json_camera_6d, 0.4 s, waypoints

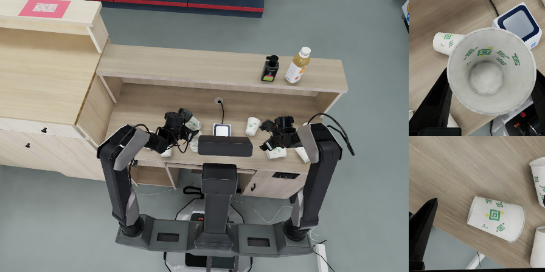R 319 20 1151, -13 1 99, 81 -58 11, 106. L -62 -42 1065, 45 -27 85, 81 52 -27, 67. Camera 1158, 1 -46 -89
{"right": {"position": [0.319, 0.020, 1.151], "rotation": [-0.576, -0.815, -0.068, 0.807, -0.580, 0.111], "gripper": 0.106}, "left": {"position": [-0.062, -0.042, 1.065], "rotation": [0.372, -0.811, -0.451, 0.810, 0.521, -0.269], "gripper": 0.067}}

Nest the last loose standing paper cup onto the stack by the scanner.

{"right": {"position": [0.319, 0.020, 1.151], "rotation": [-0.576, -0.815, -0.068, 0.807, -0.580, 0.111], "gripper": 0.106}, "left": {"position": [-0.049, -0.028, 1.087], "rotation": [0.374, -0.821, -0.432, 0.819, 0.510, -0.262], "gripper": 0.056}}
